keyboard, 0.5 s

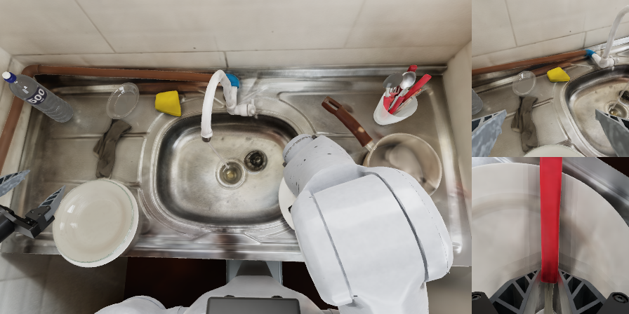R 166 802 66, 20 93 -30, -84 0 -55, 13. L -401 552 98, 30 58 76, 93 1 -37, 83. Camera 837, -5 97 26, 100 6 0

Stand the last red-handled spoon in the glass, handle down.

R> a3 r28 w4 x13
